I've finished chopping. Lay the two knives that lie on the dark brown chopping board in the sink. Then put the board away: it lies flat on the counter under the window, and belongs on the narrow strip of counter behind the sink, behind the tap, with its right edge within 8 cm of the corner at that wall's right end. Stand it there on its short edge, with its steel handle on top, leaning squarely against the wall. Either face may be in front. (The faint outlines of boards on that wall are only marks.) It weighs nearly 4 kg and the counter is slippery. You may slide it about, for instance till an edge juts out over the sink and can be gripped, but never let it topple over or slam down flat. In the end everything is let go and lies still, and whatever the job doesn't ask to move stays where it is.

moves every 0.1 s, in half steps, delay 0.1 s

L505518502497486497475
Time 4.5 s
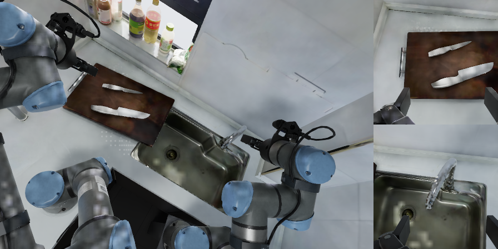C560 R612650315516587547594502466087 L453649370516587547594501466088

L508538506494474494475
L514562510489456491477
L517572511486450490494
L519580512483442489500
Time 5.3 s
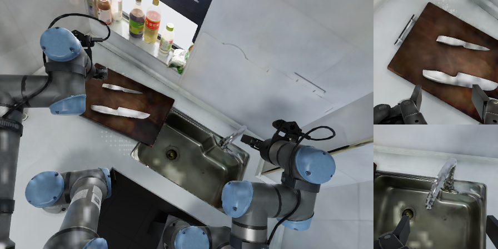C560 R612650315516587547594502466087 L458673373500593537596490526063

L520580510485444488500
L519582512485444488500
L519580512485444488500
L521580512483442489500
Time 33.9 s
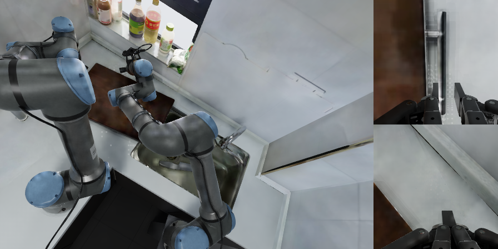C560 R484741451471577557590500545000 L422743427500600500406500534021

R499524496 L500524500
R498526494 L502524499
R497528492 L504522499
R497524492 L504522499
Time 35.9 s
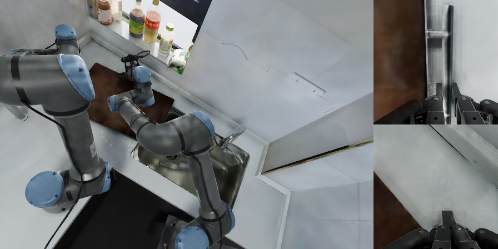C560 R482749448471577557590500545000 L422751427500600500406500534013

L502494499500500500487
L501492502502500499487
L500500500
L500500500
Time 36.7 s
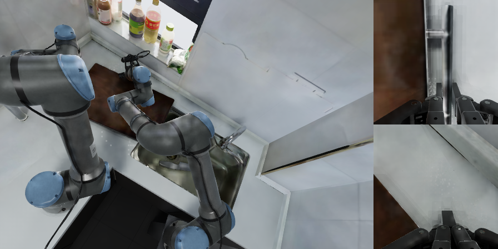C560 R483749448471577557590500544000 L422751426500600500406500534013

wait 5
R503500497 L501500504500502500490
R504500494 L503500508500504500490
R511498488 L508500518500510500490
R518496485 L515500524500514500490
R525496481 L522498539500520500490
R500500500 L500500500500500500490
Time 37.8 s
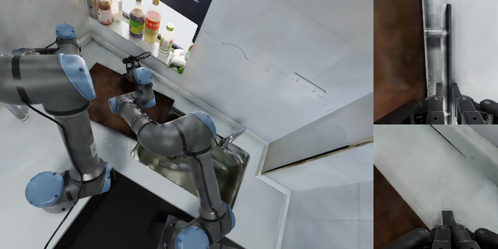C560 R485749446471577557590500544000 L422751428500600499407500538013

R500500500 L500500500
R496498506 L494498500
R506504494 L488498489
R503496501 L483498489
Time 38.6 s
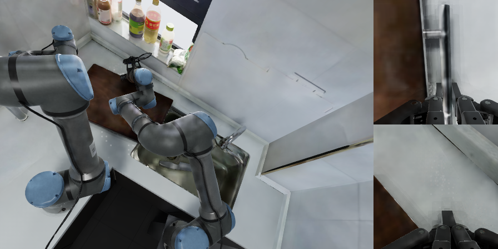C560 R485749446471577557590500545000 L420751425500600500407500537013

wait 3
R510502492
R517504483499498498500
R531504479497498499500
R535502479497496497500
R536500481
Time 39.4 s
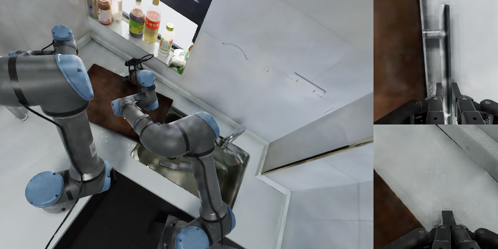C560 R490749443471578556589500546000 L420751425500600500407500537013

R531500481
R524500485
R521502486
R515502488
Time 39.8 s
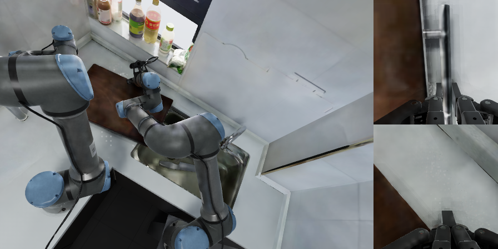C560 R495749440472578556589499546000 L420751425500600500407500538013

R514504487
R514504487 L501498502
R516506486 L502498506500502500490
R519506483 L508498516500508500490
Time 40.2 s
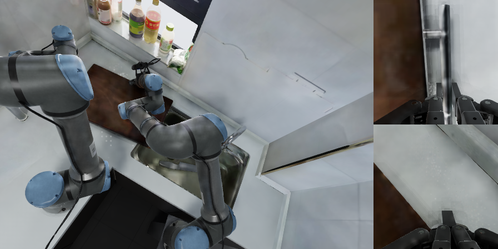C560 R498748438472578556589499546000 L420751425500600499407500538013

R524506477497498499500 L513498525500512500490
R526506472496496499500 L520496533500516500490
R527506469496496499500 L523496534502516499490
R527506467496496499500 L525496536502518499490
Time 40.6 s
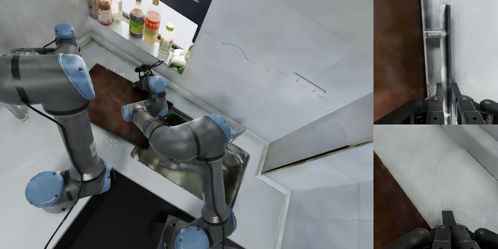C560 R502749434471579554588500547000 L423751429500600499411500545013

R527506467497496499500 L524496534503516501490
R522506467497494499500 L526496533503516501490
R520506467497494499500 L526498533502516499490
R518506466497494499500 L526496533502518499490
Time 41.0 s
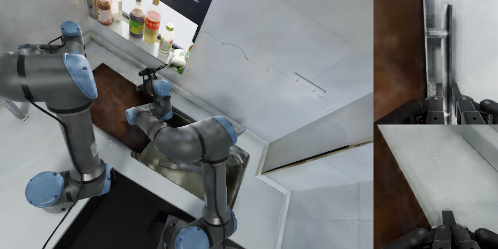C560 R507749428470579553587500550000 L427751434499600499416500554013

R518504466497494499500 L528496531500518500490
R515504465 L531498527500520500490
R500500500500500500500 L500500500500500500490
R500500500 L500500500500500500490
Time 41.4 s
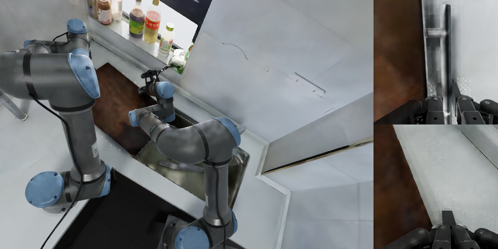C560 R510748425469579553586499551000 L431751438499600499422500563013

R489504518 L487500492
R486498522 L487500494
R493506505 L483500489
R496506499 L485500493
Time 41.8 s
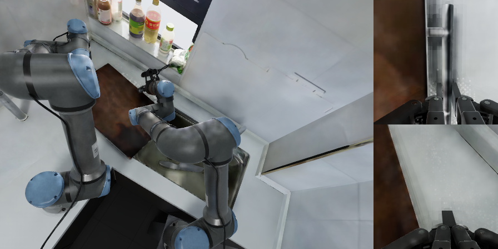C560 R509748428469579553586499551000 L429751436499600499421500561013

R497506499 L492500496
R497506499 L492502496
R497504499
R497504499
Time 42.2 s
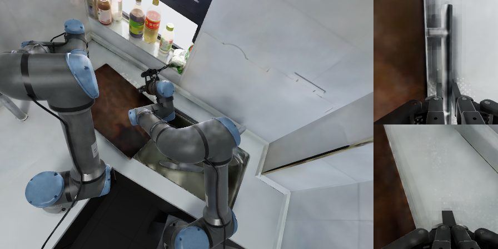C560 R509748428469579553586499551000 L428751436499600499421500561013

R497504499
R498504501
R500504500
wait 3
R497506492
R493512486496498499500
R491510480
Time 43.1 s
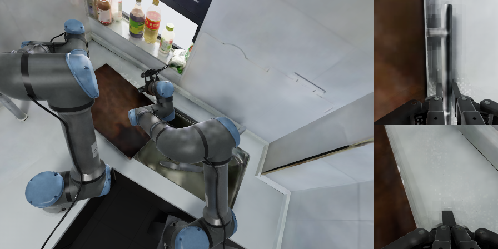C560 R508749427469580552586499551000 L428751436499600499421500561013

R491504480
R500500500 L500500500
R500500500
hold
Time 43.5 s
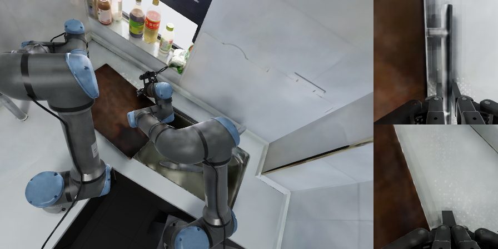C560 R508750425469581551585500552000 L428751436499600499421500561013

R500502494
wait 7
R499498498
R499494496
R501492496
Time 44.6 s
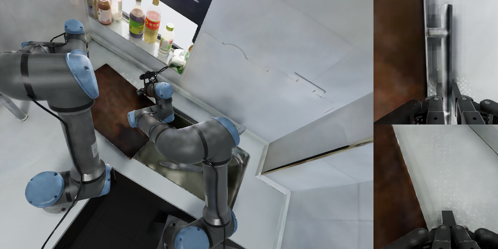C560 R508750424469581550585500552000 L428751436499600499421500561013

R501490496
R502492499
R500496500
hold
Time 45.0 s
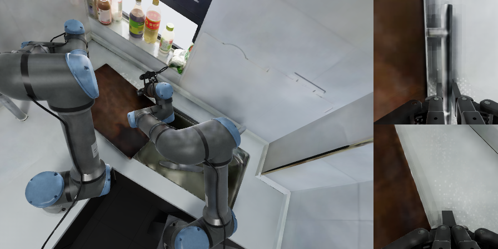C560 R508749424469581551585500552000 L428751436499600499421500561013

hold
R501496502
R501496502
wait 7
R501500496
R499500492
R500500487
R500502487
R504502486 L503500501
R505504483 L506500504500502500490
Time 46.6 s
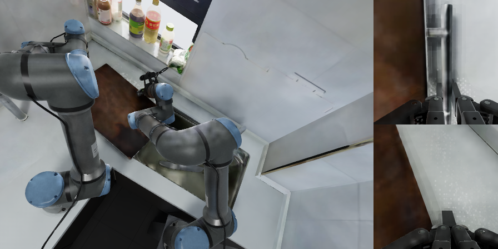C560 R508749422469580551586500552000 L428751436499600499421500561013

R507504478497496499500 L511502509500506500490
R509504476 L518502515501510497490
R511504471497494499500 L522502520501514497490
R512504468 L527502522501514497490
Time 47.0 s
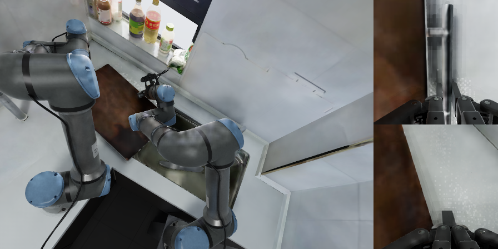C560 R510748419469581550585500553000 L431751437500600499424500565013

R514504468497494499500 L529504522500516500490
R512506468497494499500 L531504521500516500490
R510506469497494499500 L533504520500518500490
R500500500500500500500 L500500500500500500490
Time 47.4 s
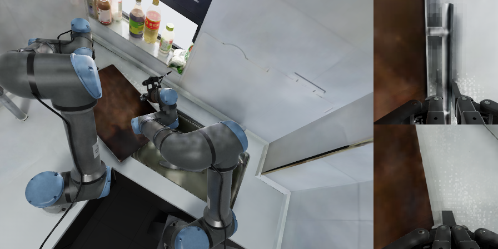C560 R512749413468581548583500556000 L434751439500600499428501570013

R500500500500500500500 L500500500500500500490
R497502503 L480502479497490499490
R502510487 L487502488
L482502489
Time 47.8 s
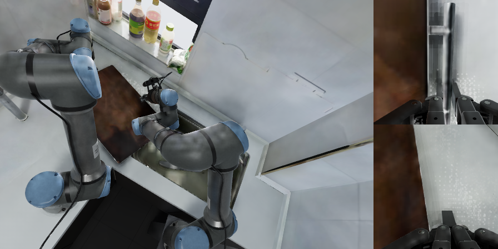C560 R513749413468581549583500556000 L434750439500600499429501570013

L482502491
L490502497
hold
hold
